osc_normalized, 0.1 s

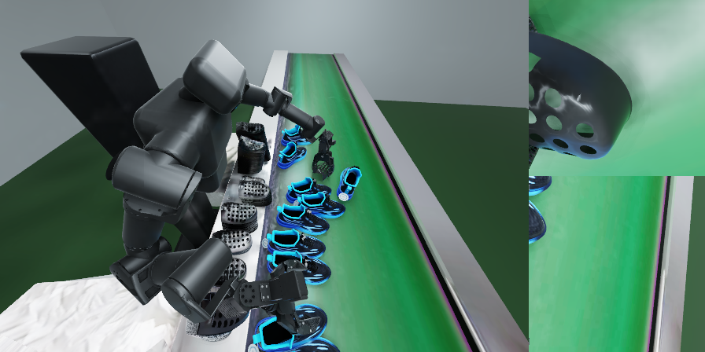R 370 -328 209, 77 23 -59, 26 -96 -4, 108. L 504 341 -14, 13 -24 -96, 87 -43 23, 81. Camera 242 -412 782, -9 65 -75, 99 13 0

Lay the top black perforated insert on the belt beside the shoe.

[0.000, 0.000, 0.000, 0.000, 0.000, 0.000, -1.00, -0.003, 0.001, -0.003, 0.001, 0.009, 0.000, -1.00]
